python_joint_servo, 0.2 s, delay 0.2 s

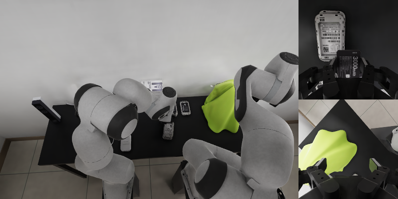R joints -26 -44 -14 -148 -10 106 55, 241 -461 351, 2 -2 -100, -72 70 -3, 85. L joints -19 7 -24 -150 13 155 92, 318 -64 73, 2 4 -100, 18 98 4, 46. Camera -169 33 1129, 52 -1 -85, -6 -100 -2
right.servo_j([-0.461, -0.766, -0.247, -2.583, -0.181, 1.854, 0.964])
right.gripper.move(0.085)
left.servo_j([-0.324, 0.119, -0.411, -2.610, 0.224, 2.699, 1.608])
left.gripper.move(0.046)

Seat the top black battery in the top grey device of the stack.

left.servo_j([-0.406, 0.106, -0.478, -2.662, 0.187, 2.699, 1.500])
left.gripper.move(0.006)
